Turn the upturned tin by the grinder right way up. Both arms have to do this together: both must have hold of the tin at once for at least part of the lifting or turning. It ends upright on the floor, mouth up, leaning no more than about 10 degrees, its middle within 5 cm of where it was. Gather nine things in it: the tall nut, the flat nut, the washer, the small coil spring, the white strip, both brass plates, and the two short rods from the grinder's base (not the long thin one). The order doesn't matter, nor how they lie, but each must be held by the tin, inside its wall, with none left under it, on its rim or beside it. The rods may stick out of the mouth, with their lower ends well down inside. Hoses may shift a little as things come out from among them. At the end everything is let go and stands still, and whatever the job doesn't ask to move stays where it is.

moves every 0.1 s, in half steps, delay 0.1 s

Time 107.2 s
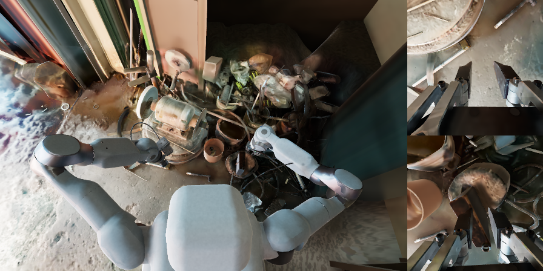C566 R568817363497600509588507452023e627714293 L453808351511599511566501425029e388667313

R549526480
R568532475
R545522482
R542524483
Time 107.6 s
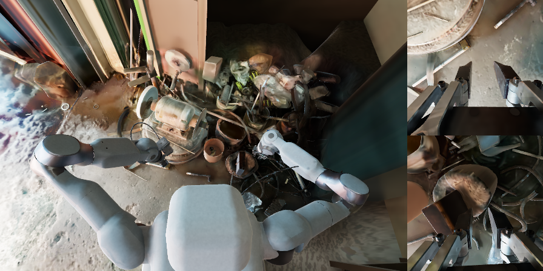C566 R578822359498600508588506453023e630713288 L453808351511599511566501425029e388667313

R551530481497498501500
R569538473e513500470
R544524484e507502481
R540524484
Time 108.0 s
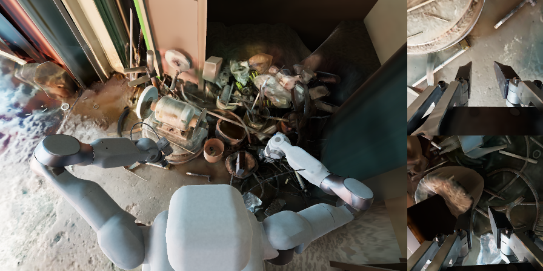C566 R587827356498600507588505453023e632712284 L453808351511599511566501425029e388667313

R549530484498500499500
R567540472
R544526484
R544528484
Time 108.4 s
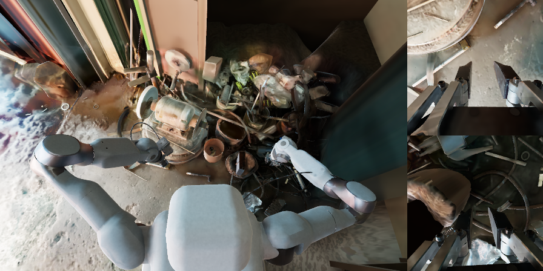C566 R597833352498600506588504453023e633711281 L453808351511599511566501425029e388667313

R548536482497500501500
R565544471
R545528482
R542528483
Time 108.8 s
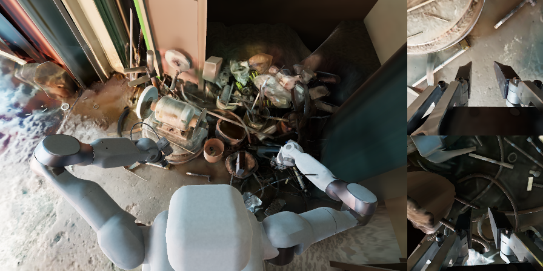C566 R606840349498600505588504453023e634711279 L453808351511599511566501425029e388667313

R547536483
R562546473496502500500
R544530480
R541532485
